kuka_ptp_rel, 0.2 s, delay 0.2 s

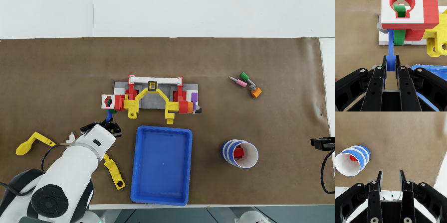R joints -4 -23 -2 -121 -1 97 -10, 430 -455 307, -1 0 -100, 9 -100 0, 36. L joints 6 -25 -34 -144 -6 153 -19, 502 216 202, 50 -3 -86, -4 -100 1, 15. Camera 459 2 858, 12 0 -99, -1 -100 0

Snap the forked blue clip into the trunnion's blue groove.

R: GRIP(36.0)
L: PTP_REL {A1 -0.43, A2 0.26, A3 0.39, A4 0.11, A5 0.73, A6 0.04, A7 -0.56}
L: GRIP(0.1)
